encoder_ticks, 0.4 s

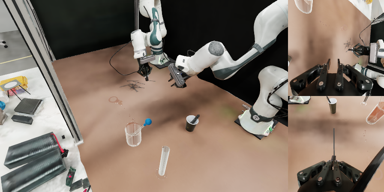R joints -16 12 57 -139 24 159 -74, 387 -133 143, -1 40 -92, 100 2 0, 3. L joints -23 -10 -19 -141 -55 147 1, 377 124 259, 6 -58 -81, 0 -81 59, 30. Camera 924 659 789, -41 -64 -65, -84 54 0
1865,2181,2700,464,2319,3855,1209,3,1785,1929,1828,439,1425,3725,2054,30

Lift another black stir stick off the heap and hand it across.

1901,2232,2707,501,2325,3893,1228,0,1767,1970,1836,464,1317,3733,2146,29
